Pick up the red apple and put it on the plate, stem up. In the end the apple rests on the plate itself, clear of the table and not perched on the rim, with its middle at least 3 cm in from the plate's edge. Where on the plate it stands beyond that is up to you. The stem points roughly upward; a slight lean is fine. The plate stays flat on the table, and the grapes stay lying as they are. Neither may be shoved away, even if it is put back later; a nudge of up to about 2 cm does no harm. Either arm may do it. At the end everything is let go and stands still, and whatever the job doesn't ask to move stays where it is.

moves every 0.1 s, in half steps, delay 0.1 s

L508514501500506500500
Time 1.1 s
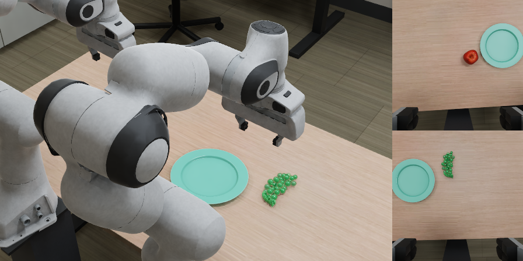C540 R537715501502600501579499438078e465631409 L439716576499600500576501435079e367631488

L516528504500512500500
L527556507500524500500
L538580507500532500500
L535576505497528501500
L536584506497530503500
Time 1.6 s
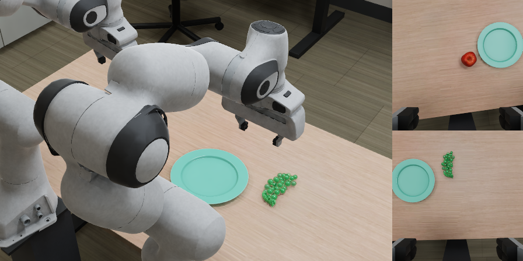C540 R537715501502600501579499438078e465631409 L443722577500600501570501428078e369629492

L538586507497534501500
L537586509499536502500
L537594509499538502500
L537598509499538502500
L535594510499536502500
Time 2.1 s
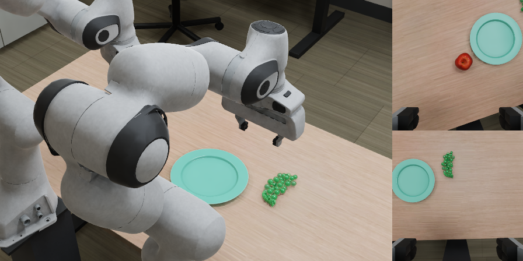C540 R537715501502600501579499438078e465631409 L450735578500600501554501416078e378625503

L534598512499538504500
L534600512499540504500
L533596513499538504500
L535598514499538504500
L536600517499540502500
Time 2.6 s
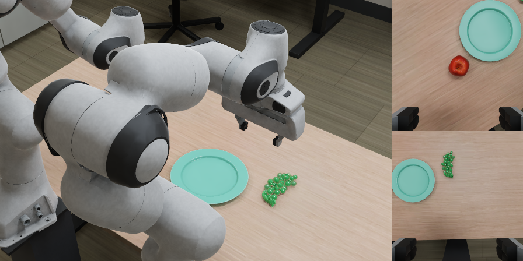C540 R537715501502600501579499438078e465631409 L455751579500600501534501406078e391624517

L534596516499538502500
L533602515499538502500
L533606515499538502500
L531600515499536502500
L528598511499536502500
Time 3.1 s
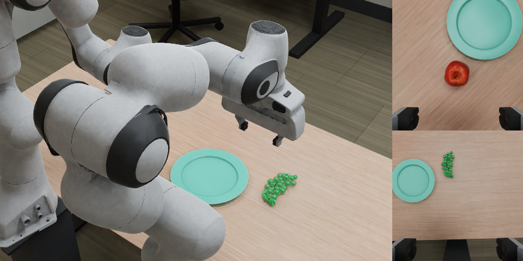C540 R537715501502600501579499438078e465631409 L460767581501600501512501401078e406628530

L526590510499532502500
L525580508499530502500
L519560506499522502500
L515552506499518502500
L513544505500516500500
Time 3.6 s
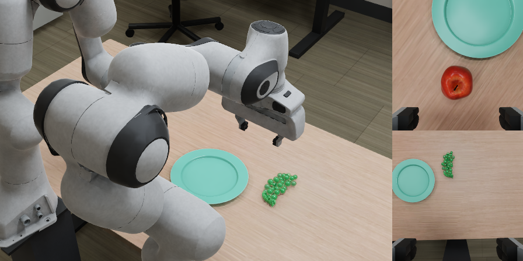C540 R537715501502600501579499438078e465631409 L464780582500600500495500400078e417634541

L511540504500516500500
L509536504500514500500
L507530505500512500500
L505530504500510500500
L505528504500510500500
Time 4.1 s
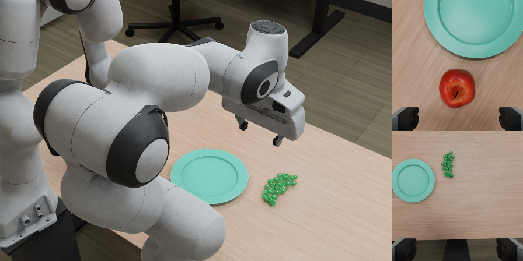C540 R537715501502600501579499438078e465631409 L465784582500600500489500401078e421638544

L503528503500510500500
L503526503500510500500
L503524503500508500500
L503518503500506500500
L502514505
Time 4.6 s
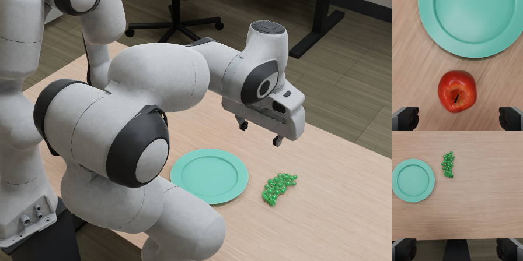C540 R537715501502600501579499438078e465631409 L466787582500600500485500401078e423640546

L500512504
L500510504
L499510502
L499510502
L499508502
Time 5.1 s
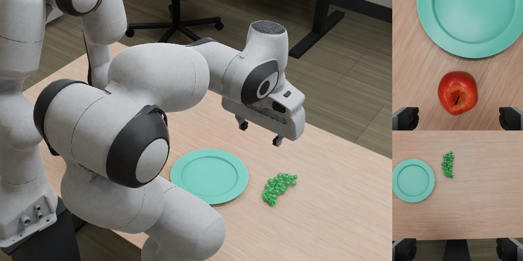C540 R537715501502600501579499438078e465631409 L466788582500600500484500401078e424640547

L499504502
hold
hold
hold
hold
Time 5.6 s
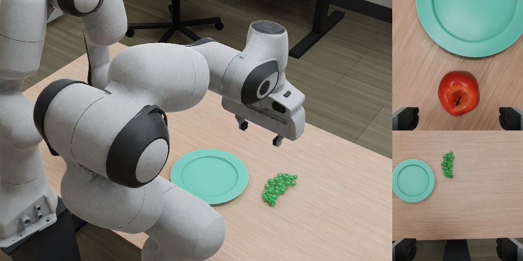C540 R537715501502600501579499438078e465631409 L466789583500600500483500401078e425641548

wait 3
L500514500
L501530498
L501552498500498500500
L501566498
L502568501
L503564503
L503556503
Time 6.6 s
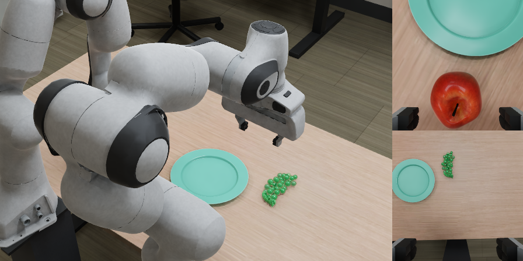C540 R537715501502600501579499438078e465631409 L465796582500600500483500401078e428646552

L504546506
L502538505
L502526505
L501524507
L501522507
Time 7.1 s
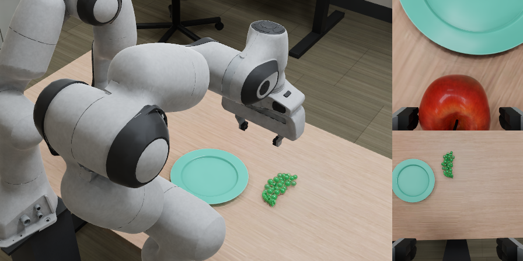C540 R537715501502600501579499438078e465631409 L466803581500600499483499401078e432652556

L500524506
L500522504
L499520504
L499516504
L500512504
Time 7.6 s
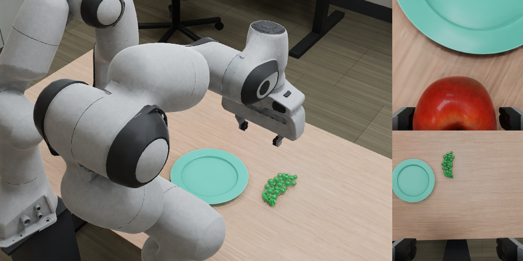C540 R537715501502600501579499438078e465631409 L466806582500600499483499401078e434654557

L500508506
L500506506
L498506506
L499506504
L499506502502496501495
L502504501502496501495
